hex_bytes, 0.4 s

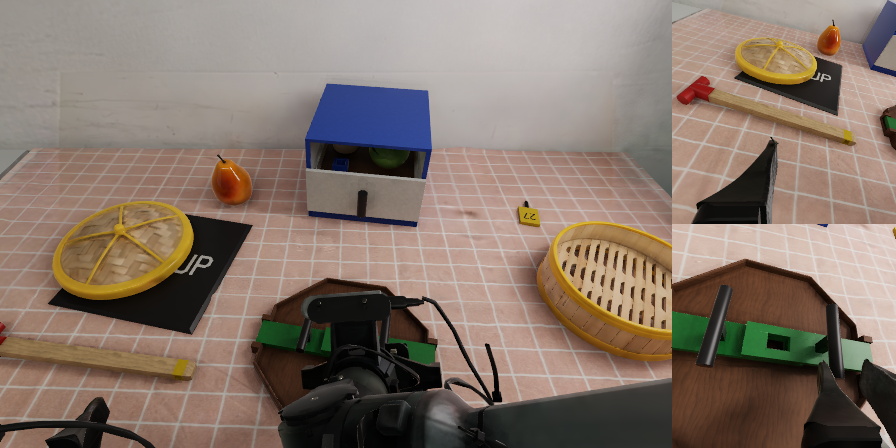R 59 439 249, 28 69 67, 95 -27 -11, 27. L -273 396 154, -4 40 91, 98 -17 12, 100. Camera 510, 1 67 74, 100 -1 0

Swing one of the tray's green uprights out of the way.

8508C97F18068297F4D22800800800800800800000
